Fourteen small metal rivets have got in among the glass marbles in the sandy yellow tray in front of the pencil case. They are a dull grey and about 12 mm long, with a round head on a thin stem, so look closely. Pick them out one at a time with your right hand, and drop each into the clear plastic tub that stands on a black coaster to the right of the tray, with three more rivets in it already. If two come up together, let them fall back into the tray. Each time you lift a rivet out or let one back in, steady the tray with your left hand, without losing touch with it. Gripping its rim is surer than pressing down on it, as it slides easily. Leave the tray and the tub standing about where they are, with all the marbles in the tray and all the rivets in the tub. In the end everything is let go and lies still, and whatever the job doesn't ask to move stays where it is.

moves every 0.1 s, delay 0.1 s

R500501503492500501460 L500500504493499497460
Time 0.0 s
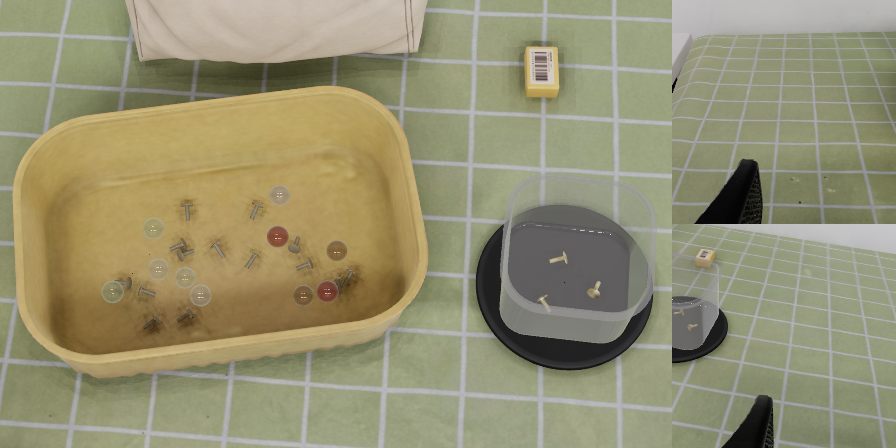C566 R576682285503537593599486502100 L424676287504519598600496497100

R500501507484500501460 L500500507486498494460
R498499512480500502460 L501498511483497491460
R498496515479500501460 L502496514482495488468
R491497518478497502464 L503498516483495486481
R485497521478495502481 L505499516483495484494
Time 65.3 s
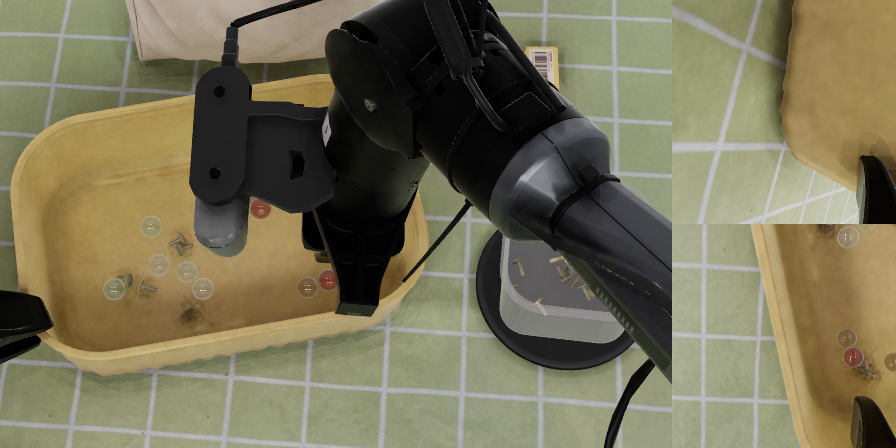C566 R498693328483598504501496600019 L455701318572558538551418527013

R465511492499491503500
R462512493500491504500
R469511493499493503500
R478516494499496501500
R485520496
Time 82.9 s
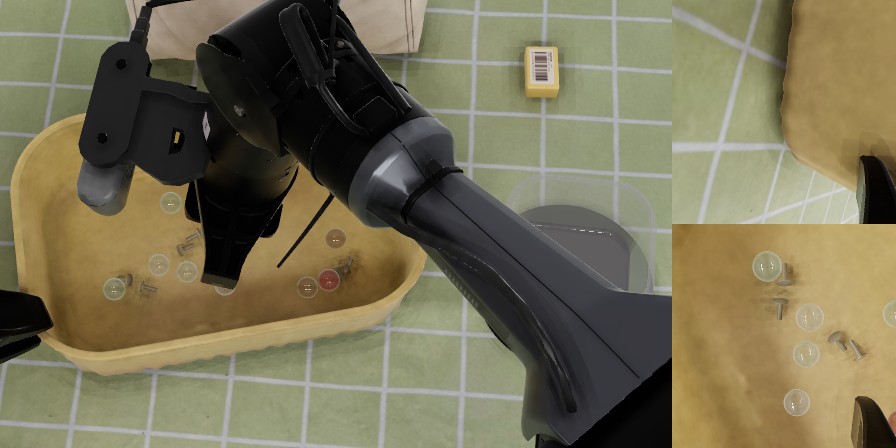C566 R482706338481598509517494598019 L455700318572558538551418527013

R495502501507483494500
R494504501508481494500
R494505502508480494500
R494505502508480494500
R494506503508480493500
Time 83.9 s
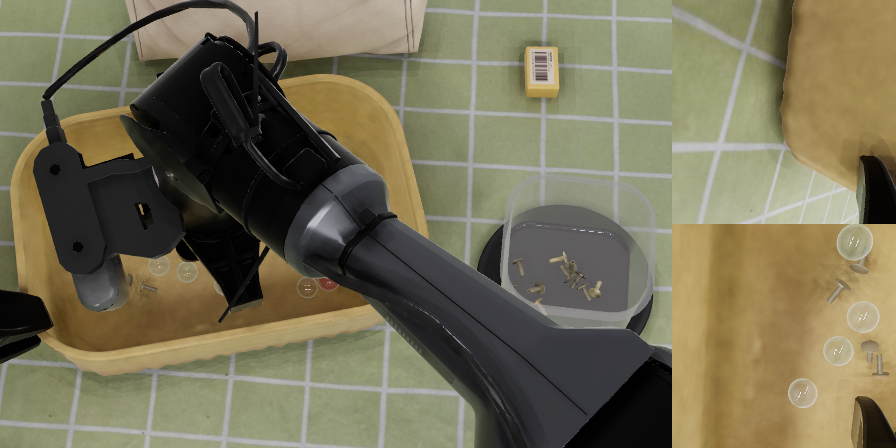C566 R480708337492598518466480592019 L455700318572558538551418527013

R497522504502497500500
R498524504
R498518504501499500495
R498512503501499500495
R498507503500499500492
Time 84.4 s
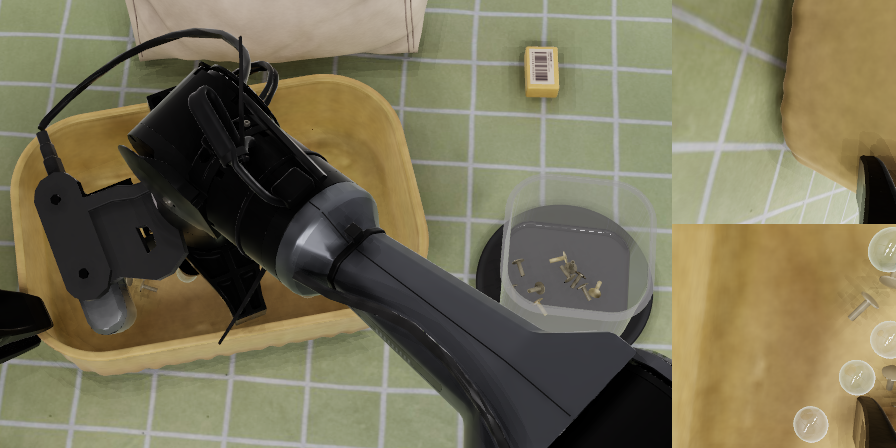C566 R479714337492598520462479590016 L455700318572558538551418527013

R498505503501500501493
R498505503501500501495
R498504503501500501495
R499503502500499500495
R500503501500500500495
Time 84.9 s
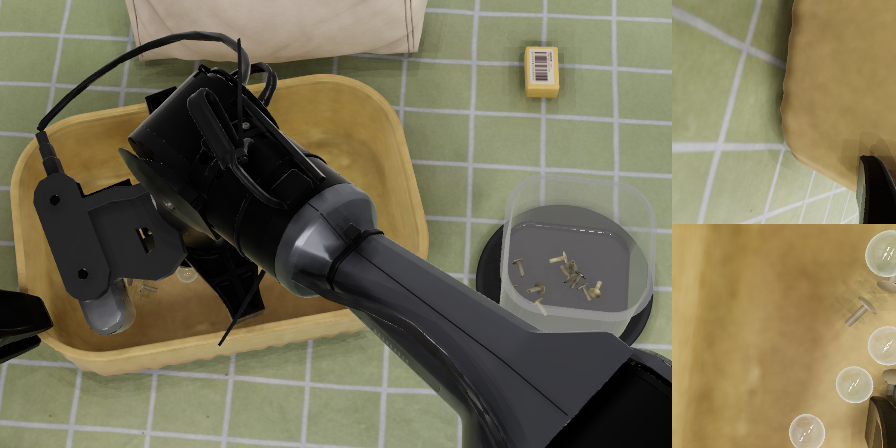C566 R479714337492598520462478590007 L455700318572558538551418527013

R500503501500500500495
R501503501500500500506
R501497500
R501492500
R504471499501500500500
R506450498502500502500
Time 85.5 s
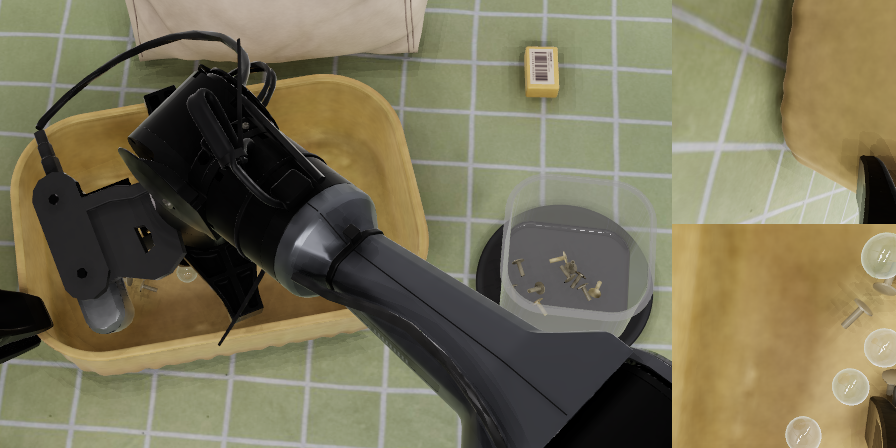C566 R478714338491597521462477590007 L455700318572558538551418527013

R519436497502500502500
R531430498503500503500
R527451498
R518476498
R507492496
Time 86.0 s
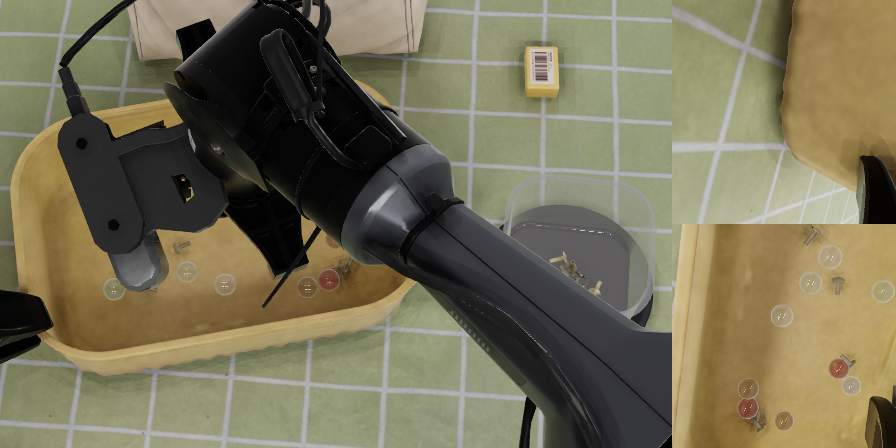C566 R485694338489596525462473589007 L455700318572558538551418527013

R503497495
R502495496
R502495496
R502495496
R501496498
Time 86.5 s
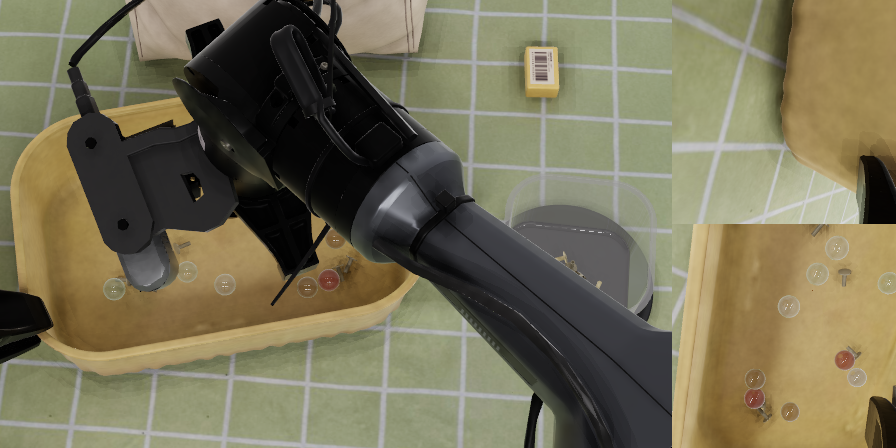C566 R487694337490597523462474589007 L455700318572558538551418527013

R501497499
hold
hold
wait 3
R515501499498504500500
R530501497497507500500
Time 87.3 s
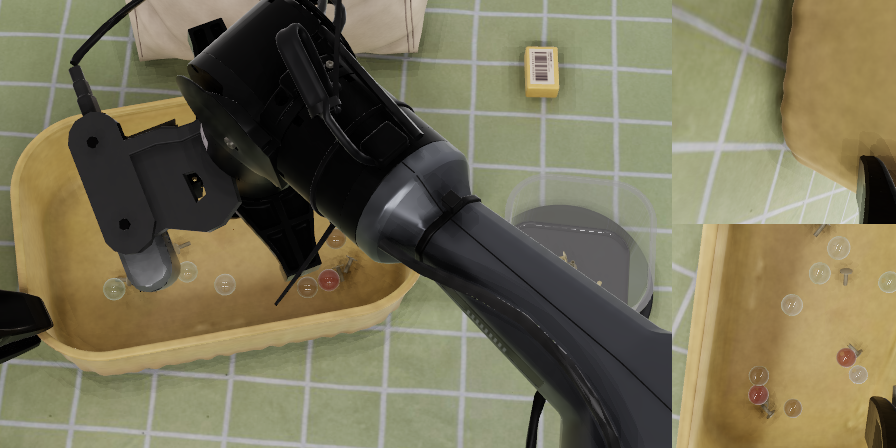C566 R487693336490597523462475589007 L455700318572558538551418527013

R535501498497509500500
R536500499498510501500
R536500499498511502500
R539500498497512502500
R526500500499509502500
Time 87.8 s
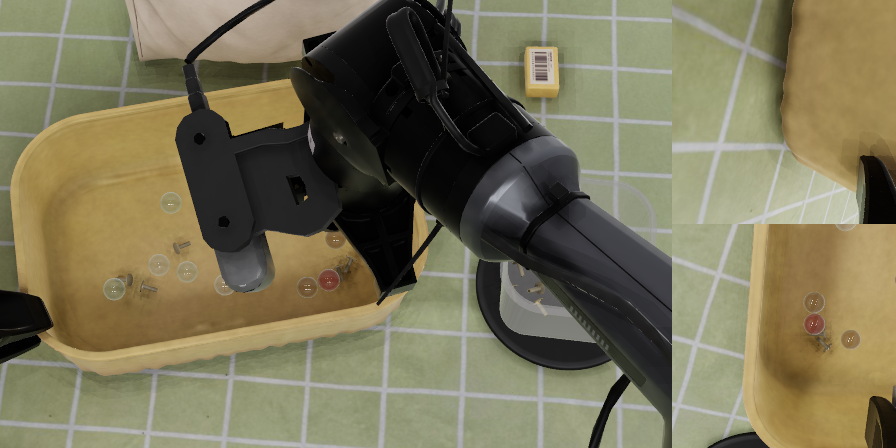C566 R502694333494598518471481594007 L455700318572558538551418527013

R527500500499509501500
R530500499498509501500
R538501498497511501500
R528501500499508501500
R527502500499508501500
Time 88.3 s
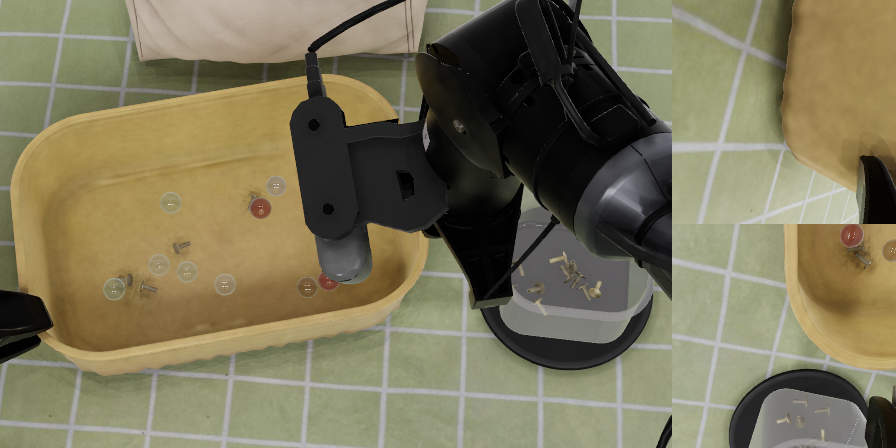C566 R518693331496599513485486598007 L455700318572558538551418527013

R530502499498509501500
R538503499497511501500
R528502501499509501500
R521513501499508501500
R518525501499507501500
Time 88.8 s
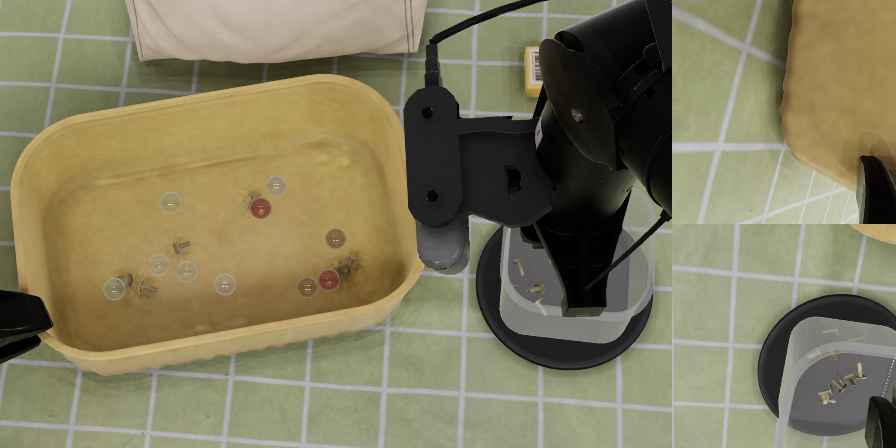C566 R532694329498600509497490599007 L455700318572558538551418527013

R512529501499506501500
R506529503500504501500
R500522504501502501514
R498516504501501501507
R498506503501501500506
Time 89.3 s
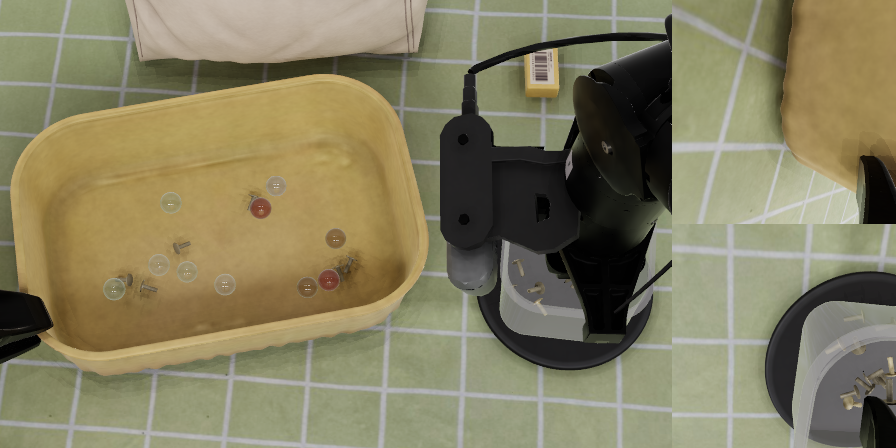C566 R536703328498600509502492600014 L455700318572558538551418527013

R498500503
R491484503500503501500
R484469503500504501500
R470471503500508503500
R459481502500511504500
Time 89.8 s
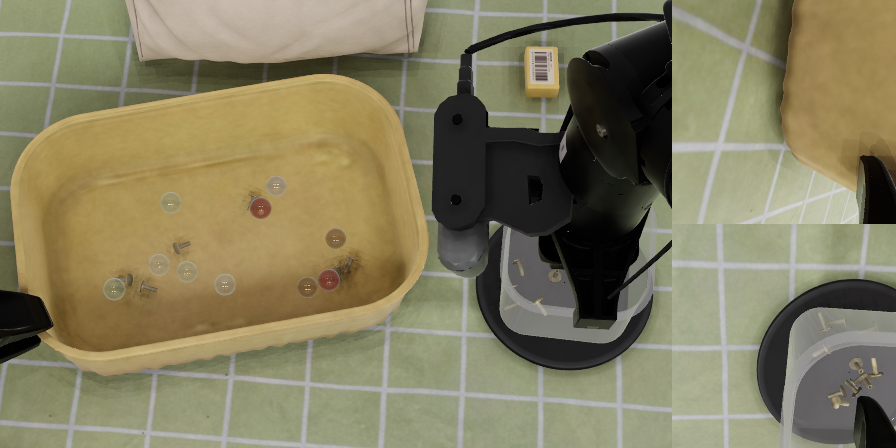C566 R533698330497600509505491599017 L455700318572558538551418527013

R457491502499513505500
R456499503498515505500
R455501503498515505500
R457502503499515505500
R456502503499515505500
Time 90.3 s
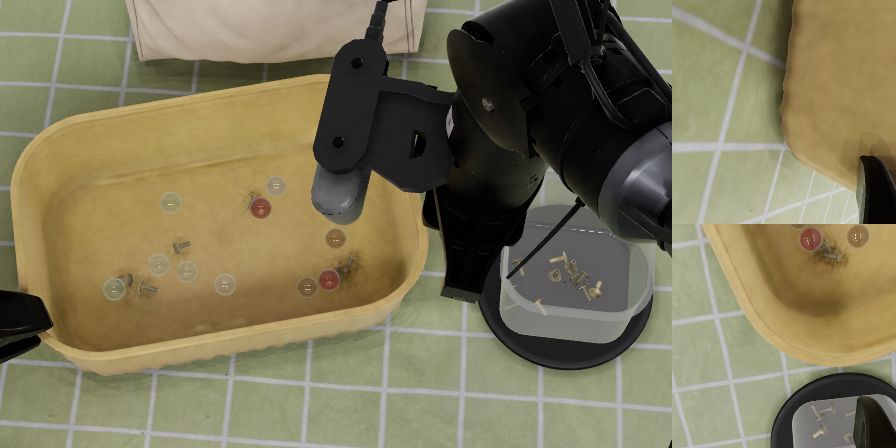C566 R518694331493599510521492597017 L455700318572558538551418527013

R454501503499515505500
R456501502499514505500
R456501502499515505500
R455501502499515505500
R456501503498515505500
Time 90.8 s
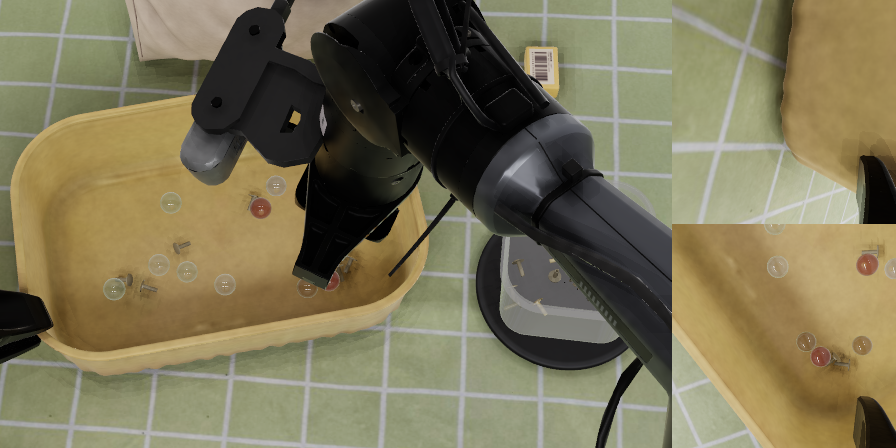C566 R500694333488599511542495590017 L455700318572558538551418527013

R456505502499513505500
R458509502500512505500
R462511502500510505500
R473509501500507504500
R482512501500504502500
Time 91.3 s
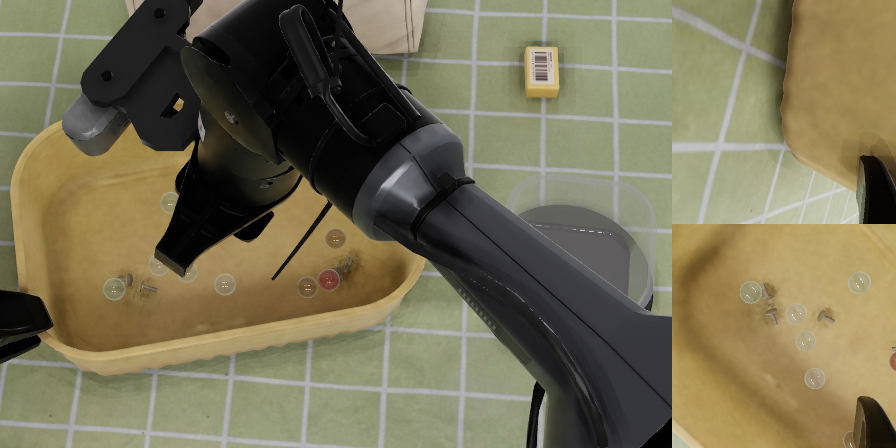C566 R483697334484598513556498583017 L455700318572558538551418527013

R488515501
R489516502
R489515502501501500500
R489512503
R489510503
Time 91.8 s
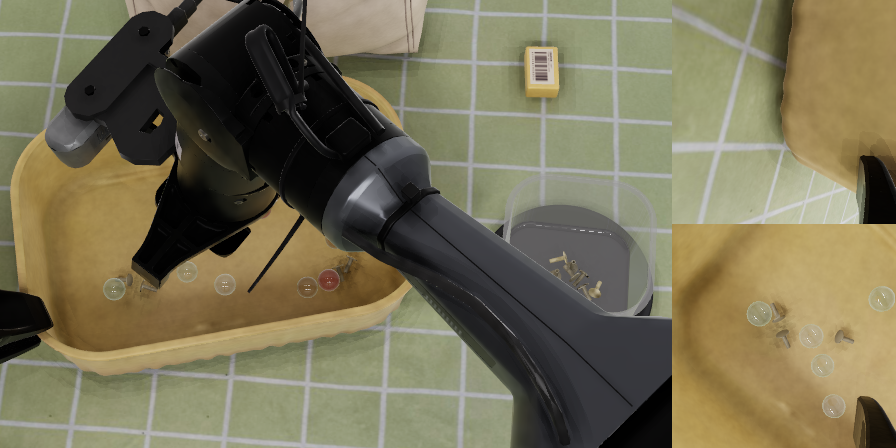C566 R481702334485598512559500581017 L455700318572558538551418527013

R490509503
R490508504502500501500
R490509504
R491506504
R493504503
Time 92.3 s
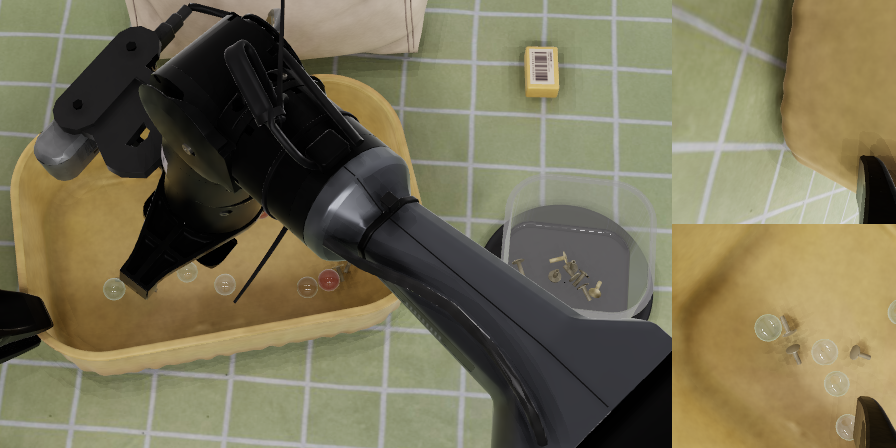C566 R479706334485598511559500581017 L455700318572558538551418527013

R493501503
R494501503
R494501503
R494501503
R495501503
R497500502
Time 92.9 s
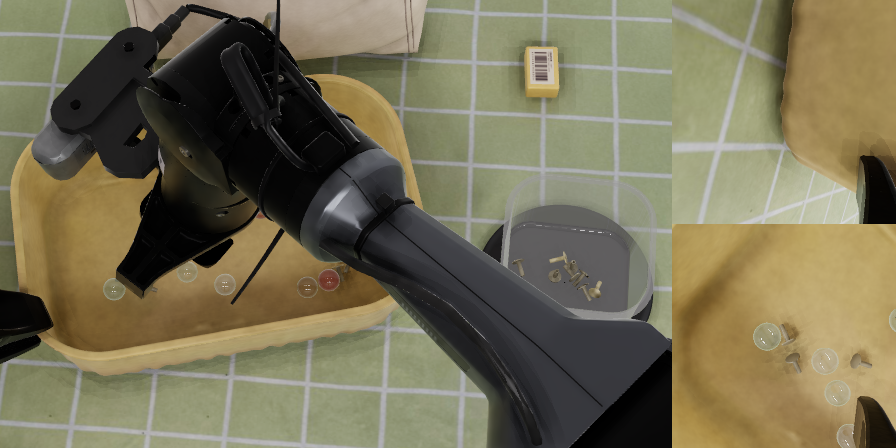C566 R478706334484598512559500581017 L455700318572558538551418527013

hold
hold
hold
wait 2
R495505502499504500500
R489511502499508500500
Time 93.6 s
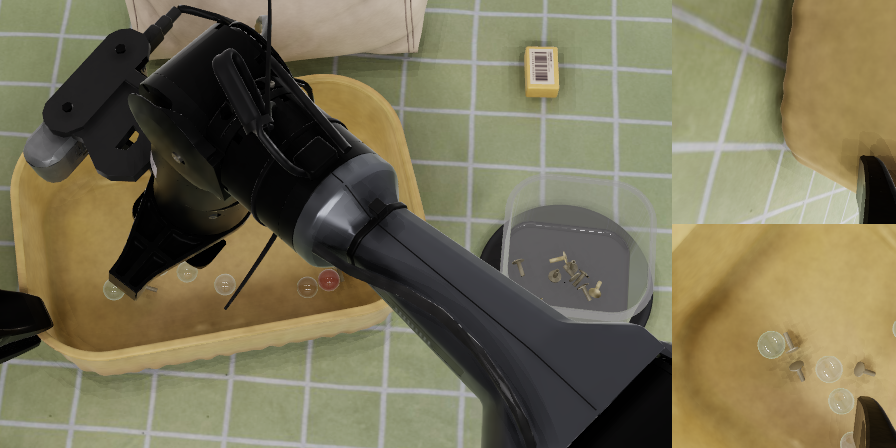C566 R477706335484598513559499581017 L455700318572558538551418527013

R492517500499507499500
R497521497498504498500
R500521497
R500520499
R501514499499500499495
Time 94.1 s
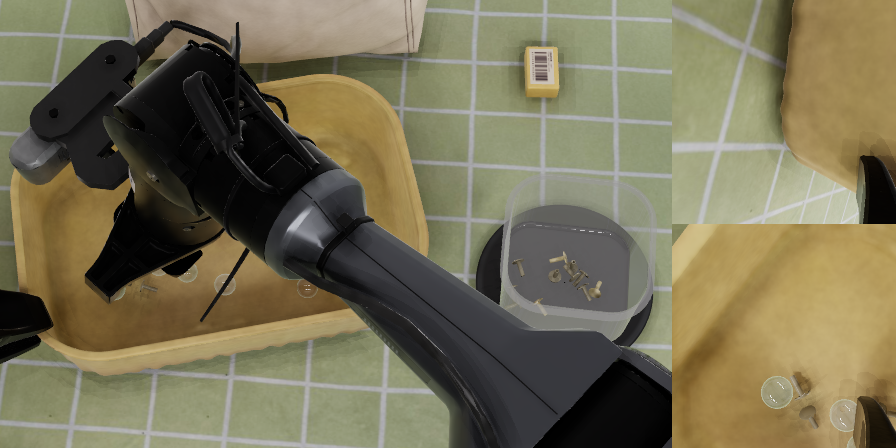C566 R474713336485598514564499576017 L455700318572558538551418527013

R502510498499500499495
R503506498499500499493
R503504498499500499494
R503503498499500499495
R503503497499500499495
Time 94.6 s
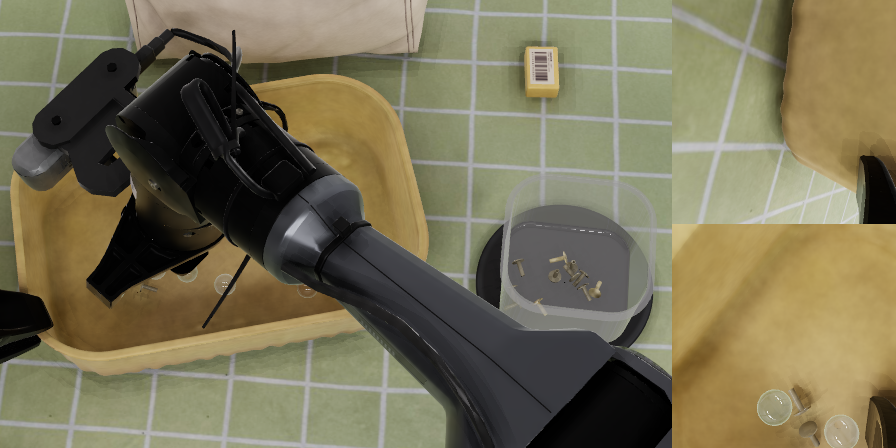C566 R473715336484598514564499576007 L455700318572558538551418527013

R503503497
R502503498
R502503498
R502503498
R502497498499500499506
R502492498
R504470498501500501500
